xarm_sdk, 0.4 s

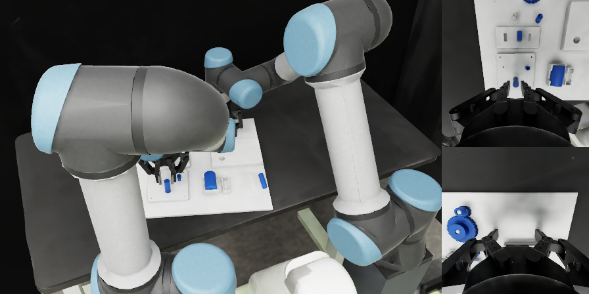R 547 -20 12, 0 0 -100, -33 -94 0, 85. L 396 202 69, 0 0 -100, -34 -94 0, 27. Camera -441 413 974, 67 -30 -68, -41 -91 0
right.set_servo_cartesian([547.4, -20.1, 12.4, 180.0, 0.0, -19.3])
right.set_gripper_position(850)
left.set_servo_cartesian([395.9, 201.8, 69.1, 179.9, -0.1, -19.6])
left.set_gripper_position(267)

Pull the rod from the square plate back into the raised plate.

left.set_servo_cartesian([395.9, 201.4, 64.2, 179.9, 0.0, -19.6])
left.set_gripper_position(271)
